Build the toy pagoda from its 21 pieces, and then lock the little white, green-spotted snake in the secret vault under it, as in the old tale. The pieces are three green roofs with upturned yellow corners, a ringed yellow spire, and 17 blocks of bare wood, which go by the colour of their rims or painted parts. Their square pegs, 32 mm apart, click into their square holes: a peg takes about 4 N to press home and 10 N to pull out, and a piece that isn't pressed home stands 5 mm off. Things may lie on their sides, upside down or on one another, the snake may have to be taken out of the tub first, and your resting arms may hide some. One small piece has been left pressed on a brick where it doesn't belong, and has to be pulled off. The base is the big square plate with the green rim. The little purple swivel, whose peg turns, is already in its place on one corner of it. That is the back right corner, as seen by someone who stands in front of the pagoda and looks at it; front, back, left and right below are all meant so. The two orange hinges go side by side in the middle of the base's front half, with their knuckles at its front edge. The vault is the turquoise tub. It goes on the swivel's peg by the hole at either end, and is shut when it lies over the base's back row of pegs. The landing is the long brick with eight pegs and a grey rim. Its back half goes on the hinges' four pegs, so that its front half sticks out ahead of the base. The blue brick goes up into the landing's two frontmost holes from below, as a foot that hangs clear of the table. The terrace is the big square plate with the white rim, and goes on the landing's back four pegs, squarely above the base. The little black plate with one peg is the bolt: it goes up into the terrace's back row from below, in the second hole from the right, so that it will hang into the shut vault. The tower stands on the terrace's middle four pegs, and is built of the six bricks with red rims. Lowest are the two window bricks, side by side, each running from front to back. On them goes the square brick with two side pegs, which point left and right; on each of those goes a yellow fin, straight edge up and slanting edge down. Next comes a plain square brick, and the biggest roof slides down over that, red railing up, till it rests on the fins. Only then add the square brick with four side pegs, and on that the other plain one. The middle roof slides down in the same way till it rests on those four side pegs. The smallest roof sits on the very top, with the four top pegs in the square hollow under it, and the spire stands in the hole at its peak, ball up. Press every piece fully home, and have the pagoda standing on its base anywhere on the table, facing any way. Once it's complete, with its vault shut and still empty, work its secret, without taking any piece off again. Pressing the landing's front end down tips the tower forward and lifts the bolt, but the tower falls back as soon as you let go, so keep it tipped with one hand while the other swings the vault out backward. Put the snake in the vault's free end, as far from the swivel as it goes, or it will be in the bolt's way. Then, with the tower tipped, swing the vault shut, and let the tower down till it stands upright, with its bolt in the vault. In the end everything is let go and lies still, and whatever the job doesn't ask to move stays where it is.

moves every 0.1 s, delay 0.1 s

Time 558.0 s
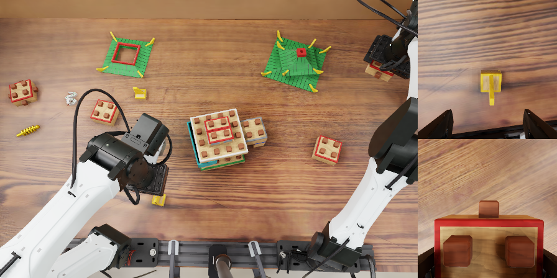C569 R617680370519592534587500451063 L466682290503600502599498487054

R466469484504492499490 L500516490495496503500
R465473478503491499490 L499519497497496502500
R460473472503490499490 L499523499497497502500
R467474480504492499490 L499517499498497502500
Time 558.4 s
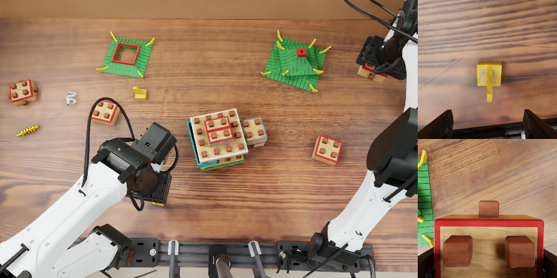C569 R608674365517592536591500458063 L466687287500600498599500488054

R468474478504492499490 L499510498498498502500
R467479473503491500490 L499505498499498501500
R462481467503490500490 L499503499
R469481475504492500490 L499503499
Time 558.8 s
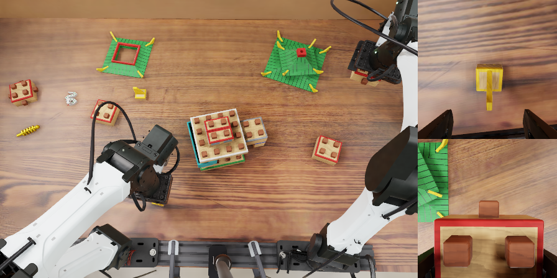C569 R600669359514591539593500464063 L466690287500600497599500488054

R469483474504492499490 L499503499
R469487469503491499490 L499503499
R464490462502489500490 L499503499
R473488472503492500490 L499503499
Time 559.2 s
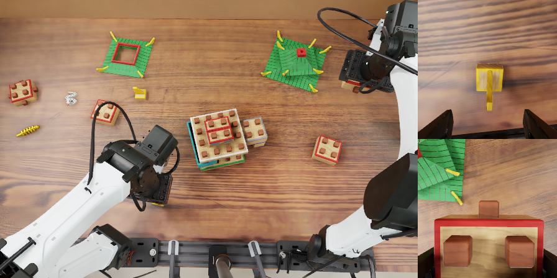C569 R591666351512590541596500472063 L466690287500600497599500488054

R474490471503492500490 L499503499
R472497466502491500490 L499502499
R468499459502489500490
R475496469503491500490
